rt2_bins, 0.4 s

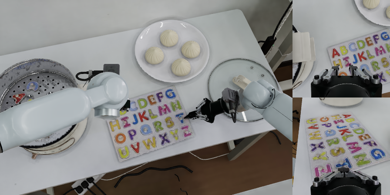R 462 -220 14, 18 69 -70, 97 -24 1, 0. L 497 26 179, 24 -6 -97, -24 -97 0, 25. Camera 118 33 1071, 40 -11 -91, -26 -96 0

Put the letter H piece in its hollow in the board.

0 128 128 128 128 128 128 255 146 190 173 132 141 130 179
